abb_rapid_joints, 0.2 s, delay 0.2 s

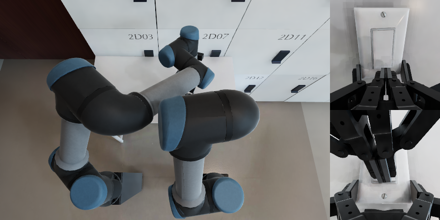R joints -171 -61 140 -204 -111 27, 478 -127 30, 59 -27 -76, -42 -91 0, 68. L joints -224 -55 85 -107 -107 -16, 494 -132 71, -36 -5 -93, -39 -90 20, 1. Camera 68 -34 960, 32 2 -95, 1 -100 -1
T_ROB_R: MoveAbsJ [-171.1,-60.9,140.4,-204.3,-111.1,27.4], vmax, fine, tool0;
T_ROB_R: g_MoveTo 67.5;
T_ROB_L: MoveAbsJ [-223.7,-55.2,85.5,-106.5,-106.8,-16.2], vmax, fine, tool0;
T_ROB_L: g_MoveTo 1.4;

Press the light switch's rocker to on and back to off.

T_ROB_R: g_MoveTo 27.7;
T_ROB_L: MoveAbsJ [-223.8,-54.8,85.7,-107.2,-106.9,-16.2], vmax, fine, tool0;
T_ROB_L: g_MoveTo 0.4;
